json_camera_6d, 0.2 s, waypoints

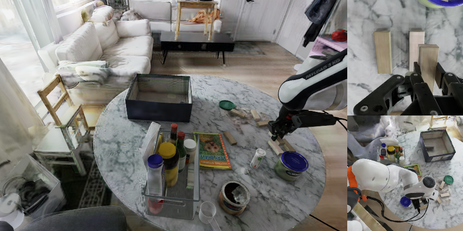R 434 92 772, -4 78 62, -99 7 -15, 25. Camera 597, 5 -78 -63
{"arm": {"position": [0.434, 0.092, 0.772], "rotation": [0.162, 0.619, -0.768, -0.986, 0.070, -0.151], "gripper": 0.025}}

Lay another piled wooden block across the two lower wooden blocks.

{"arm": {"position": [0.446, 0.112, 0.775], "rotation": [0.147, 0.634, -0.760, -0.988, 0.059, -0.142], "gripper": 0.000}}
